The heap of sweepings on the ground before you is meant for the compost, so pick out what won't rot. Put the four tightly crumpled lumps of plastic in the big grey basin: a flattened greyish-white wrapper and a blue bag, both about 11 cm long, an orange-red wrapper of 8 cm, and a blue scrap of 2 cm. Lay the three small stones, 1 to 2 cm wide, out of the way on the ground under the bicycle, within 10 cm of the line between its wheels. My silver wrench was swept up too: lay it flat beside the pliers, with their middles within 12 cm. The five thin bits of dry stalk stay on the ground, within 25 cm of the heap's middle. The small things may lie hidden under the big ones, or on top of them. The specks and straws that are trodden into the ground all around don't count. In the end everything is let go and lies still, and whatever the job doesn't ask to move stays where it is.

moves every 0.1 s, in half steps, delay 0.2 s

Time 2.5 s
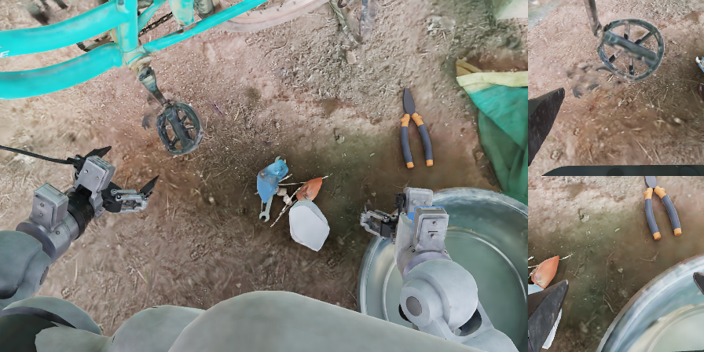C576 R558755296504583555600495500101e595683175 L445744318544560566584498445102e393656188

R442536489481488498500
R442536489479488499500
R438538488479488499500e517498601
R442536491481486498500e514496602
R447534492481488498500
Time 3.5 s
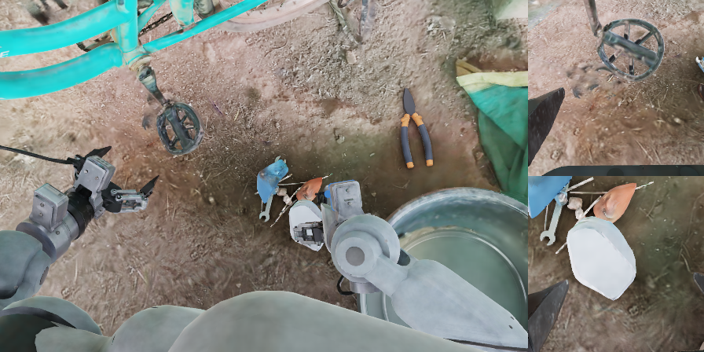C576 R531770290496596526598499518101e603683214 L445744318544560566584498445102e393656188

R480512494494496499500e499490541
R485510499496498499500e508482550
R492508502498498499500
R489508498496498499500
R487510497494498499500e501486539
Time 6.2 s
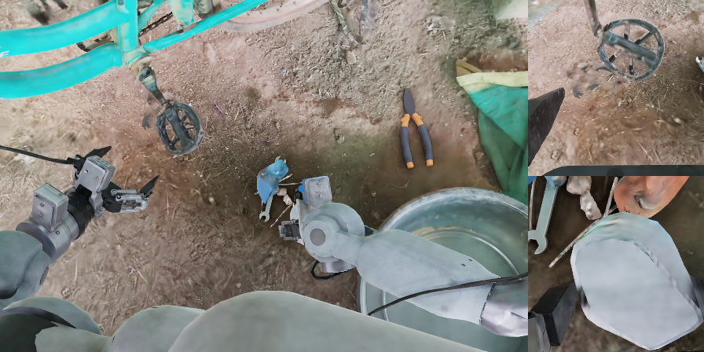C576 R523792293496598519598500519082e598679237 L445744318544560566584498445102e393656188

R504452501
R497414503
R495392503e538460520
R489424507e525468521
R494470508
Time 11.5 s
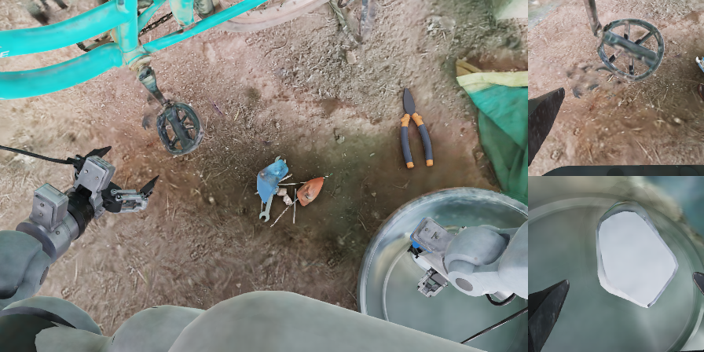C576 R586778272513599509561485578101e618624259 L445744318544560566584498445102e393656188

R460442524502526508500e501460504
R459442528504524507500
R455446527504526507494
R451452526502526508494
R444462532504524507494e489488513
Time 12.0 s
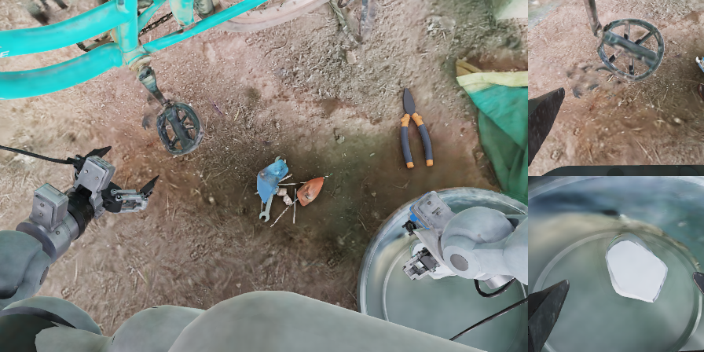C576 R578764276509599509577488562100e620615257 L445744318544560566584498445102e393656188

R442470534504524507500e484494520
R438478535504524507500
R439486537504526507500
R434494534504526507500
R436498535504526507500
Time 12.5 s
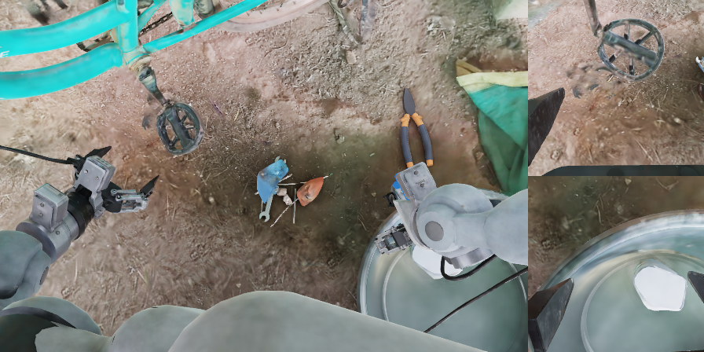C576 R562756284505599509592492539094e618615260 L445744318544560566584498445102e393656188

R436502534502526508494
R438506535501526506494
R436508535503526505494e478552513
R436510535504526507500e479556509
R437516531502526508500
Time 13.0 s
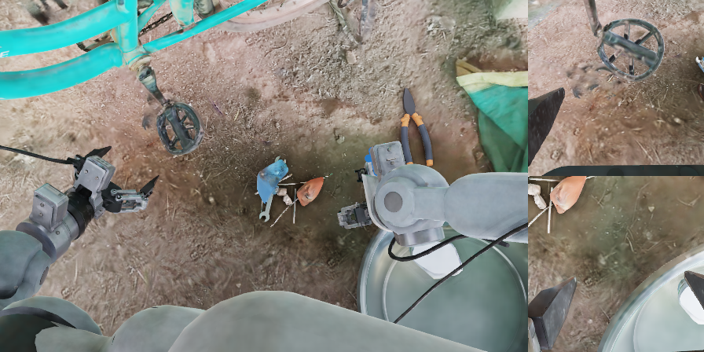C576 R547756293502599511599496517089e612623265 L445744318544560566584498445102e393656188

R438516535504526507500
R440518535504526507500
R442522532501528506500
R442524532501528506494e468564503
R440524533504526507494e469568497
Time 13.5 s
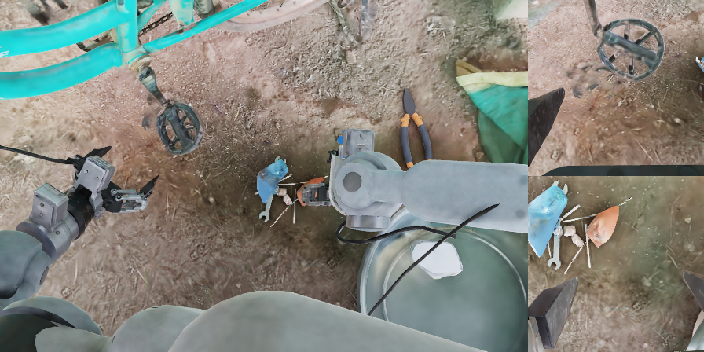C576 R531760300499599513600502493088e604636268 L445744318544560566584498445102e393656188

R441524530502528508493
R442522532502528508500
R448522533501526506500
R456520525501520504500e469558489
R466516520501516504500e476554483
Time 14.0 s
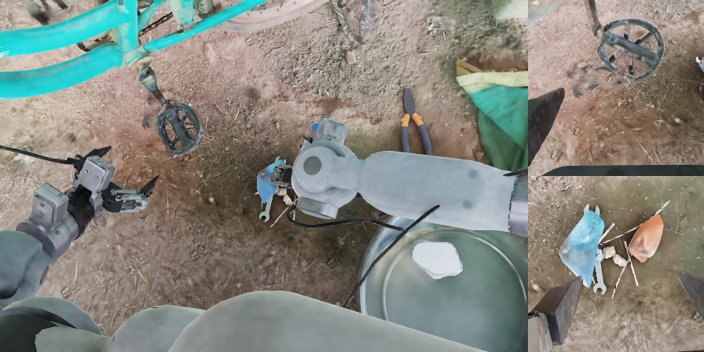C576 R517765308496599515596508472080e596648269 L445744318544560566584498445102e393656188

R479510509501512504500
R484508510500510502500
R482508510500508502500
R479508509500508502500
R485506508500508502500e489526488
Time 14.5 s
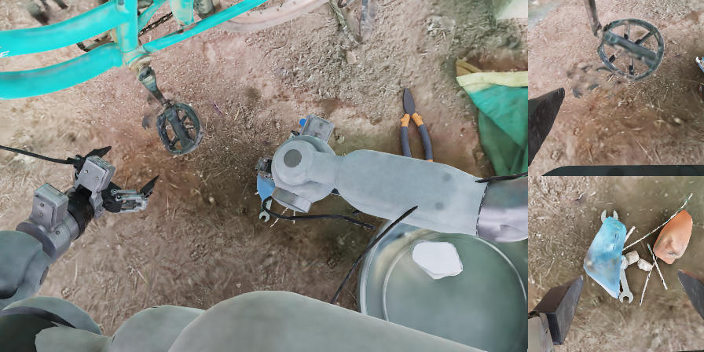C576 R510768311495598517591511461080e591657268 L445744318544560566584498445102e393656188

R487504507500506502500e492528485
R487506505500506502500
R489506507500506502500
R487504505500506502500
R493504504
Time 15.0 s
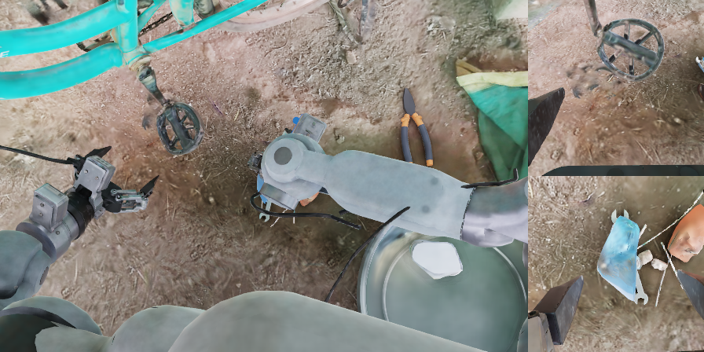C576 R506770313495598518589513456080e587661266 L445744318544560566584498445102e393656188

R496502501e496510493
Re501508494
hold
hold
hold
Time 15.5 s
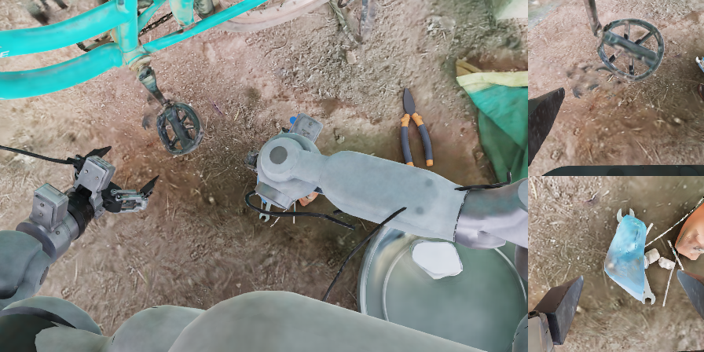C576 R505770314494598518588513454080e585664265 L445744318544560566584498445102e393656188

R499524504500512500500
R496548507500524500500
R493560506500516500500
R496560509e466542479
R501558512e468540477
R497558507
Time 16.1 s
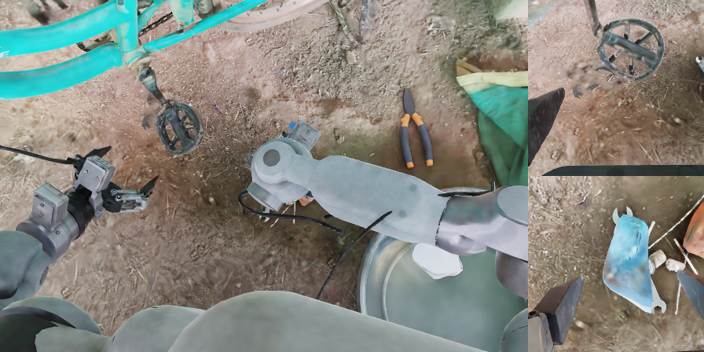C576 R505780316496598519583514446080e581669263 L445744318544560566584498445102e393656188

R499534506498502500460
R503512503500502498460
R499500502500500500460
R494498501500500500460
R498500500500500500460
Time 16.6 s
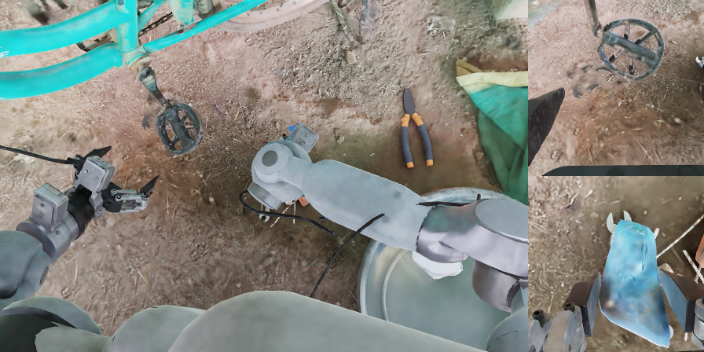C576 R505787317497598518583513445048e576673261 L445744318544560566584498445102e393656188

R498498500500500500460
R498500500500500500460
R498480500
R498460500
R499426502e532490497
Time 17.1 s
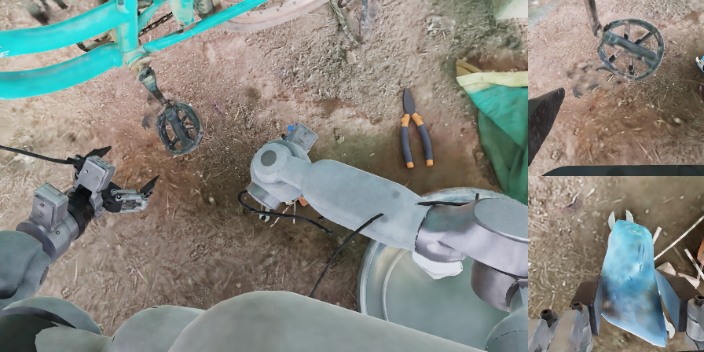C576 R504786317497598518583512445044e577673261 L445744318544560566584498445102e393656188

R499406502e536488496
R492436502
R491474504
R502500500
R504502499
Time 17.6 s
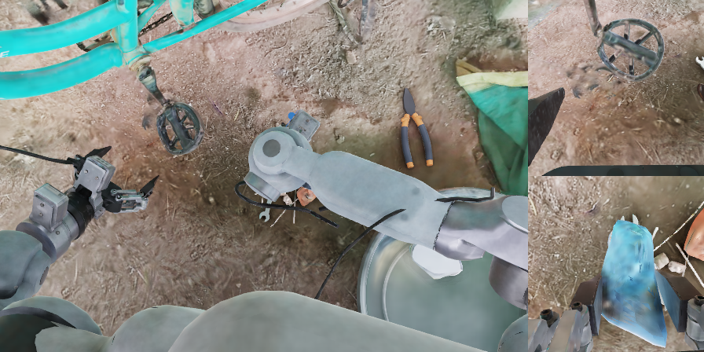C576 R504772317497598518583513445044e582670261 L445744318544560566584498445102e393656188

R504502499
R504502499
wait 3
R518486481500484498490
R536472463499470494490
R545462457498464492490
R537460454497462495490
